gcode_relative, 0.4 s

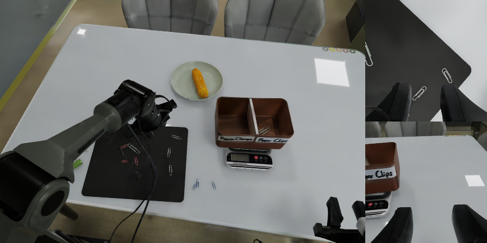R 191 -289 177, 95 0 -32, 1 -100 3, 36. L 348 177 109, 25 -3 -97, 67 -71 20, 26. Camera 4 35 733, 52 9 -85, 18 -98 0

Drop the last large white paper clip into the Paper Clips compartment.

T1 G91 G1 X0.0 Y0.0 Z0.0 A0.0 B0.0 C0.0 S35.9
T2 G91 G1 X-13.5 Y48.5 Z-46.7 A-0.4 B6.4 C11.4 S25.4
